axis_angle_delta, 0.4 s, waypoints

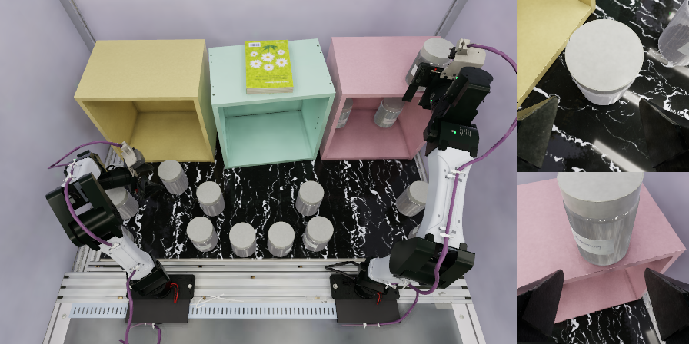R 426 -431 412, 95 -24 -20, -25 -97 0, 86. L 332 355 101, 47 -78 -42, -86 -52 0, 87. Camera -144 4 974, 49 1 -87, 0 -100 -1

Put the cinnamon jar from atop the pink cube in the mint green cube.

right position: 7.2 -1.9 -1.3; rotation: -0.23 -0.95 -0.20 1.9; gripper: 8.7
left position: 1.8 -4.2 -3.6; rotation: -0.68 0.39 -0.62 0.7; gripper: 8.7
